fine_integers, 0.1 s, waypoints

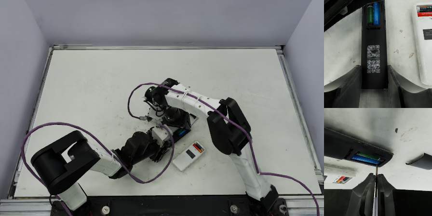R 304 -74 38, 3 -26 -97, 96 -25 9, 2. L 238 17 19, 56 -70 -45, -78 -62 -1, 40. Camera -153 26 947, 51 0 -86, -1 -100 0
30403,-7408,3829,23142,17652,-2016,234,23776,1672,1903,21152,-10251,13026,4003

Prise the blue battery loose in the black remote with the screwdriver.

30816,-6988,4363,23624,17390,-1876,0,22569,3289,-394,22077,-10534,12091,1977
